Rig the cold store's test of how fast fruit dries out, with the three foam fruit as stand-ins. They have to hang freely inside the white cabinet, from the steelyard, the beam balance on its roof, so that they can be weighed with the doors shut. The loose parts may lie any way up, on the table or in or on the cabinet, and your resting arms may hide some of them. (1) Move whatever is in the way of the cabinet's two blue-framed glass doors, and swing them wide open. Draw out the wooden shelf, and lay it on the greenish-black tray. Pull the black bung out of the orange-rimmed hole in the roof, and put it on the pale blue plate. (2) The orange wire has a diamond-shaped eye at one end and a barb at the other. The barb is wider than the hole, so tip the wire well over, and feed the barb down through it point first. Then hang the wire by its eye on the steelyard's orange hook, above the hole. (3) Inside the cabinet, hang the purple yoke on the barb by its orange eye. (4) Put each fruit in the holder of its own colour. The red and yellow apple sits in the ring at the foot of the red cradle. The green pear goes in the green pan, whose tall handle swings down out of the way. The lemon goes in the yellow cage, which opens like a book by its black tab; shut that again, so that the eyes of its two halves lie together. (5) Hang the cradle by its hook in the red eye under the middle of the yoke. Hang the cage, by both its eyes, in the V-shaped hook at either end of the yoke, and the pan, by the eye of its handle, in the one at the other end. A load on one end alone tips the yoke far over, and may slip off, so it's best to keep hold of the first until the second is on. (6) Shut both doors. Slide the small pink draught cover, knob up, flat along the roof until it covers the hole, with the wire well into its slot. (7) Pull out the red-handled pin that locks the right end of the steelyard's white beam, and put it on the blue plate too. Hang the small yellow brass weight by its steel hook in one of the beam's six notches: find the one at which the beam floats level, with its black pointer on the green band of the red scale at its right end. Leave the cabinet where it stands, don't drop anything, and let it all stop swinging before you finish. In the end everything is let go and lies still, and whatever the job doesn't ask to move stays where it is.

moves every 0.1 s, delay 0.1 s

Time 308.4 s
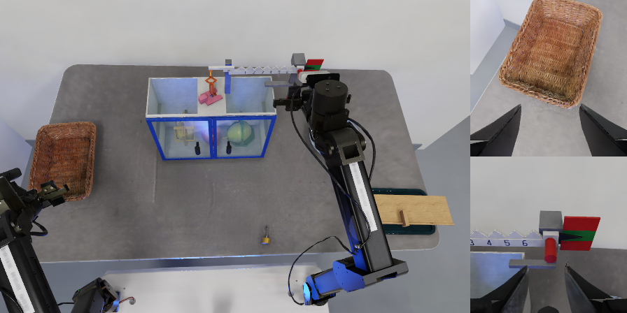C565 R556649370494539592600499507033 L390691310473578556589499545053

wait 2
R501502508
R501505514
R501507517
R500504515
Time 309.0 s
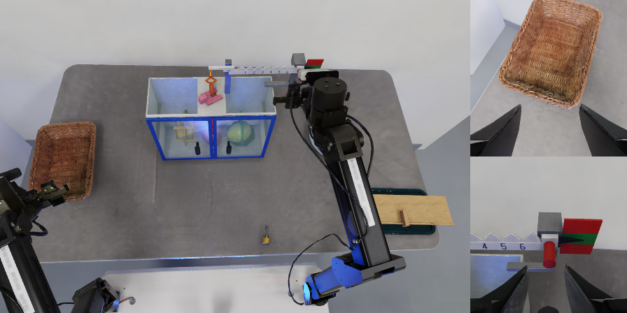C565 R556651373494540592600499507033 L390691310473578556589499545053

R501501512
R501500507
R501500506
R500501507
